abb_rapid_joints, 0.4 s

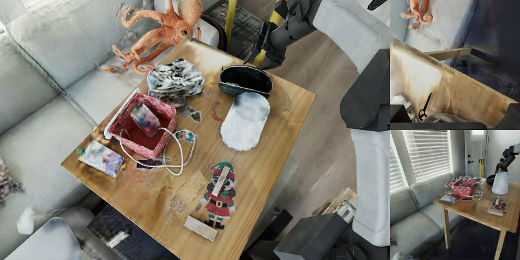R joints -33 147 137 -58 -24 28, 501 -218 49, 51 16 -85, -69 -51 -51, 46. Camera 255 230 545, 34 -30 -89, -65 -76 1
MoveAbsJ [-32.9,146.9,136.7,-58.0,-24.1,28.2], vmax, fine, tool0;
g_MoveTo 45.9;

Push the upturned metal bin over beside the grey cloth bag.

MoveAbsJ [-32.7,144.0,128.8,-53.8,-23.9,28.5], vmax, fine, tool0;
g_MoveTo 46.0;
